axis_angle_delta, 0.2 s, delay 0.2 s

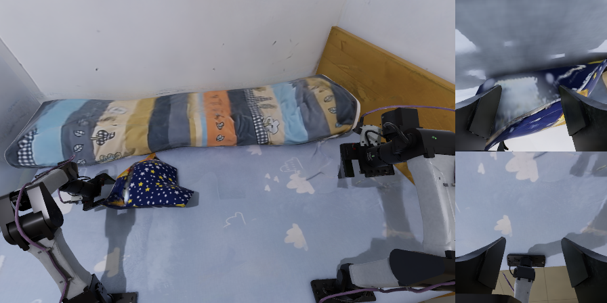R 274 -435 297, 50 2 -87, 1 -100 -2, 87. L 414 489 33, 26 -33 -91, 96 20 20, 87. Camera -80 -4 812, 68 -4 -73, -5 -100 0

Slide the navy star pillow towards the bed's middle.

left position: 1.9 0.3 -0.2; rotation: -0.65 0.24 -0.72 0.4
